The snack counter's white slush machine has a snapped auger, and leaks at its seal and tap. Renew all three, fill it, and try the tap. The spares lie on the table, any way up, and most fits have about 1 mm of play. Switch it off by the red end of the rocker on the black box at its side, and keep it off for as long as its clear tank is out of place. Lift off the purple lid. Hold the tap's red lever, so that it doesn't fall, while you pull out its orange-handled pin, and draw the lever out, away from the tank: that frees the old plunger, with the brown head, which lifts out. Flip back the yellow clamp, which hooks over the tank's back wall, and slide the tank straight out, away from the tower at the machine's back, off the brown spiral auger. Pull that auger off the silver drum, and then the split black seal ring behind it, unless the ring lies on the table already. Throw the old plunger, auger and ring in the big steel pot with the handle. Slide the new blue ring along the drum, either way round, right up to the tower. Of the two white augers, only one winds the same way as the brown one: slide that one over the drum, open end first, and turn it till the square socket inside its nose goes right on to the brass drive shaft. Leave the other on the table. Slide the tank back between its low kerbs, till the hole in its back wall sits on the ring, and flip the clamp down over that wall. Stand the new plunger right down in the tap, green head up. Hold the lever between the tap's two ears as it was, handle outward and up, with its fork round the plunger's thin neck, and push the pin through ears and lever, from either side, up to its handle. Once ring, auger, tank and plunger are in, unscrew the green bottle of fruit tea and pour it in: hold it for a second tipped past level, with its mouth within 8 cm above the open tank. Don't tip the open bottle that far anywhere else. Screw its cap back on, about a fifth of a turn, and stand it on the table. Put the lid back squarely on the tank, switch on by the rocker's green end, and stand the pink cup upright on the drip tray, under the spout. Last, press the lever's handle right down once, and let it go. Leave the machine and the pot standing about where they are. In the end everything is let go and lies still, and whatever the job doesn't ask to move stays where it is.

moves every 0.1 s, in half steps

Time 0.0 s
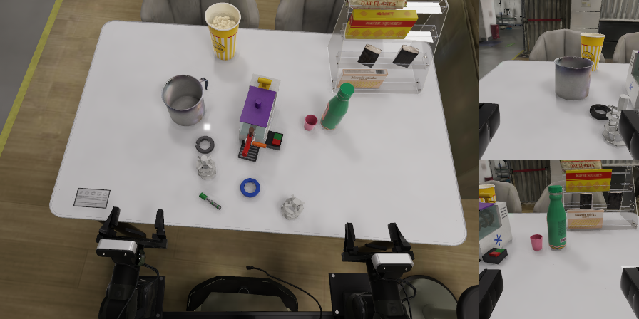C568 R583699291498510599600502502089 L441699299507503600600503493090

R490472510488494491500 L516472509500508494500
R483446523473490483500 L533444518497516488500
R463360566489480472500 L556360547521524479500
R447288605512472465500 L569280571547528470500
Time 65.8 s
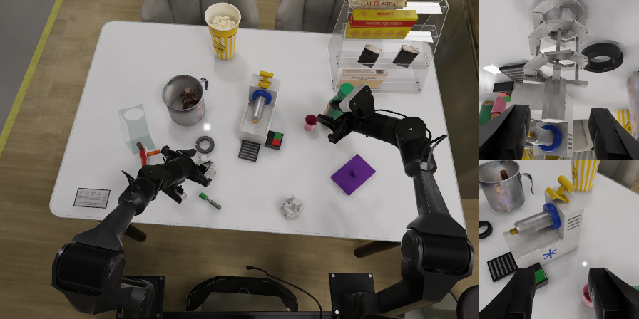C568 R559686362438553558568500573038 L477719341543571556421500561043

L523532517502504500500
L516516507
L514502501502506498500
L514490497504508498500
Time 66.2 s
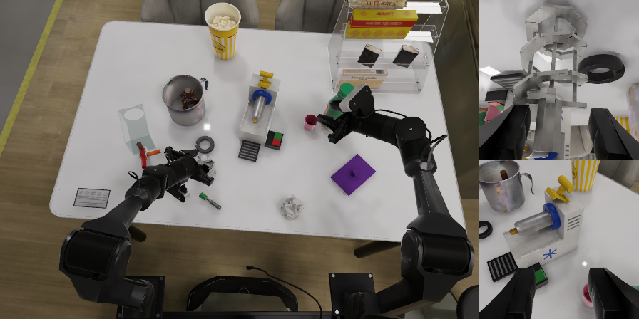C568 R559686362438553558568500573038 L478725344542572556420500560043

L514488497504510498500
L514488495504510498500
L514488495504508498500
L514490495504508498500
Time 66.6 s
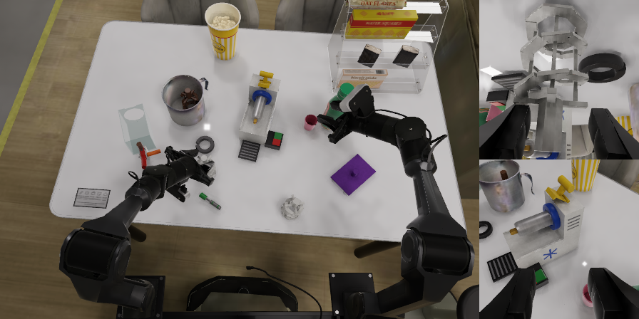C568 R559686362438553558568500573038 L478725344542571556421499561043

L512490497502506498500
L510492498
L508492498
L504492500
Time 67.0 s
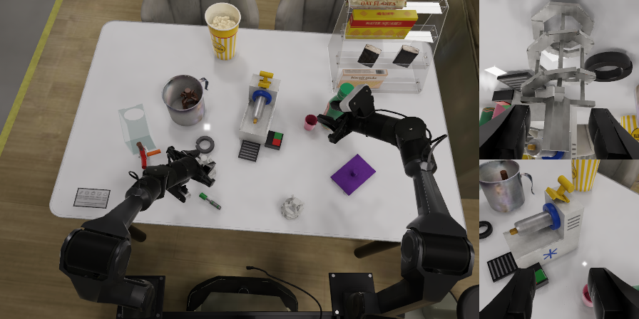C568 R559686362438553558568500573038 L479724343544571555422500563043

L502494502
L500494504
L500494504
L500496502
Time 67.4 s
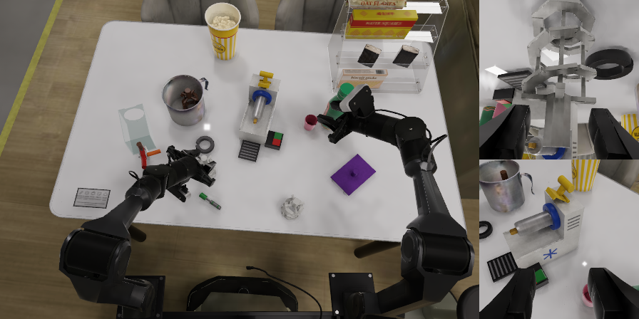C568 R559686362438553558568500573038 L479724343544571555422500563043

hold
hold
hold
L500500500500500500466
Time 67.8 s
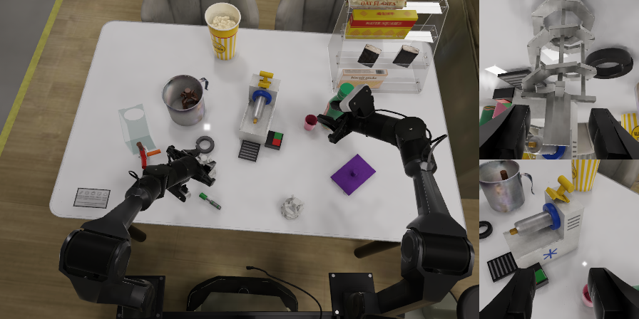C568 R559686362438553558568500573038 L479724343544571555422500563043

L500500500500500500466
L500500500500500500479
L500500500500500500492
L500500500500500500492
L500500500500500500492
L496472500502502504490
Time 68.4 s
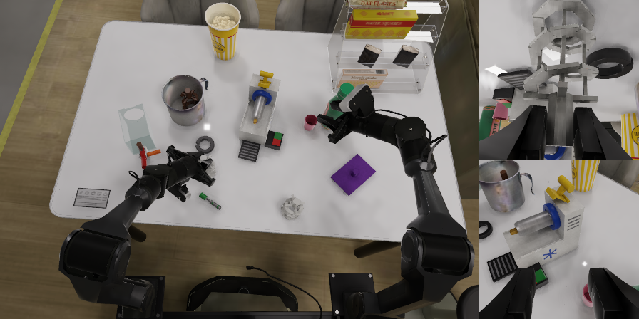C568 R559686362438553558568500573038 L479724343544571555422500563018

L494442498506504506490
L489424486515518523490
L485424475524532539490
L489440474530542551490
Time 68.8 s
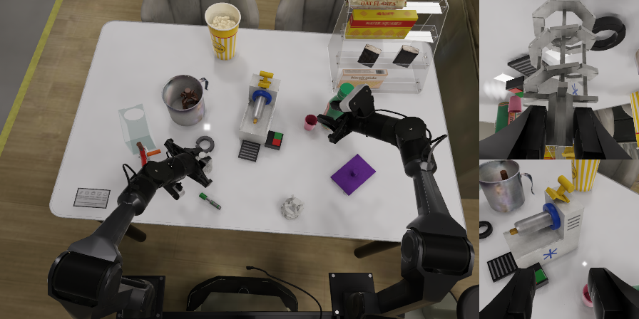C568 R559686362438553558568500573038 L479712340544571555433485573018

L497452482535546556490
L508464496537548556490
L510468508539546554490
L517476517539548554490
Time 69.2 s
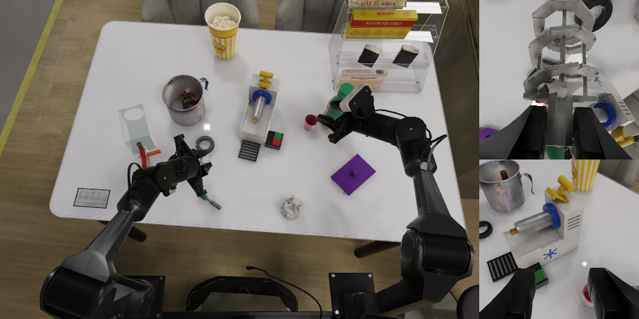C568 R559686362438553558568500573038 L482707335539576552466459585018

L523478521541550554490
L527480525543552554490
L531484529545554554490
L533490528545554554490
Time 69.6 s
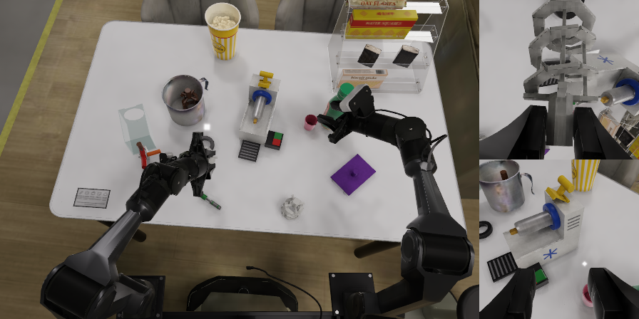C568 R559686362438553558568500573038 L486705334534577553506442581018

L535490528543556554490
L537490528543558554490
L539488526545560556490
L541488526545560554490
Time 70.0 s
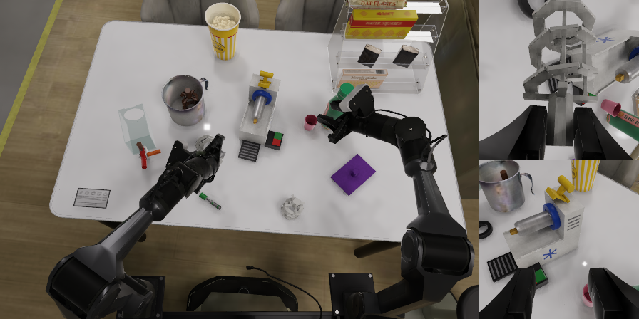C568 R559686362438553558568500573038 L490705335528578556547438564018

L541488524545562554490
L543488524543562554490
L545488524543564556490
L547492526543564556490
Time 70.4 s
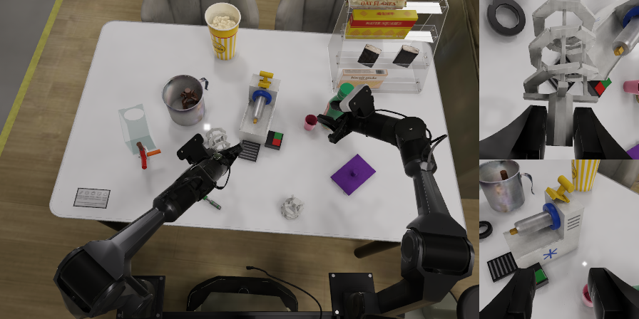C568 R559686362438553558568500573038 L494705335523577559579450535018

L549494528543566556490
L562498533544568552490
L572502537546572550490
L570522543538566548490
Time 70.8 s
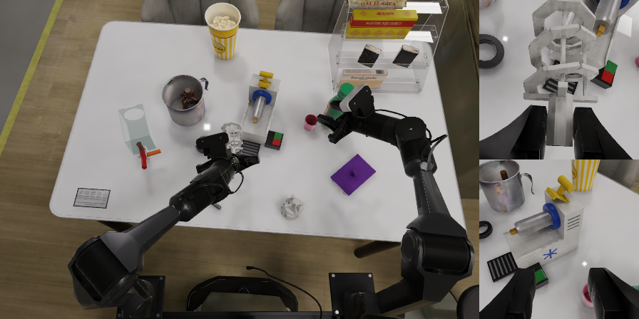C568 R559686362438553558568500573038 L500708338520574564596473502018

L566540547532558549490
L552546544524546543490
L540546538518538537490
L531522527513528521490
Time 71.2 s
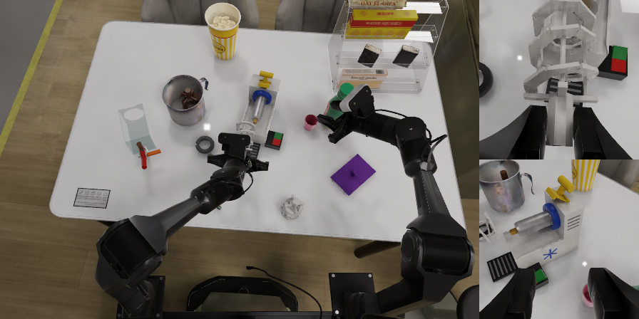C568 R559686362438553558568500573038 L504717344515574565598495483018

L525502517512522509490
L523488511512518503490
L521484511512516501490
L520484509510516500490
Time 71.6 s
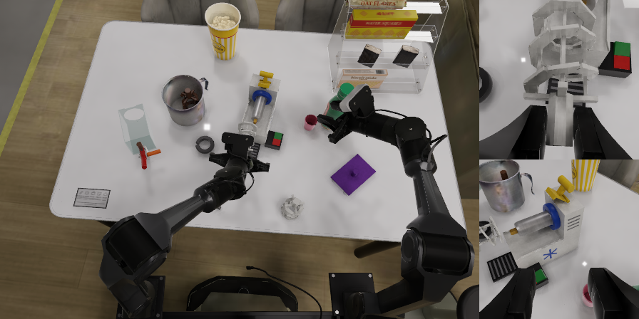C568 R559686362438553558568500573038 L505718344515574566598499480018

L520486509510516500490
L518488507508512500490
L510490506506508500490
L506494504
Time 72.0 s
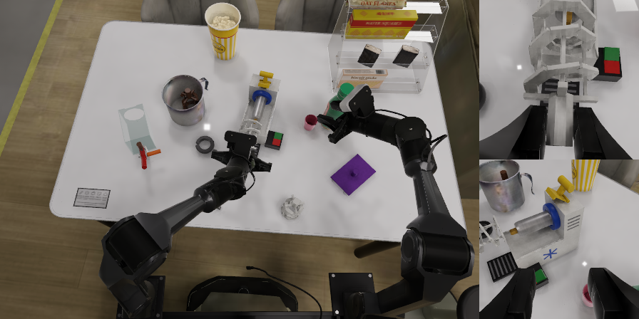C568 R559686362438553558568500573038 L507717345518572567597499475018

hold
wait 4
L502506508500502500490
L507512516
L507514520502502498490
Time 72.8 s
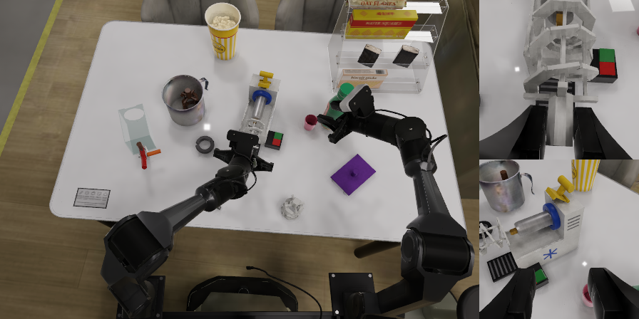C568 R559686362438553558568500573038 L509718346520571567596499472018

L505510516
L499508514
L497508514
L497510516
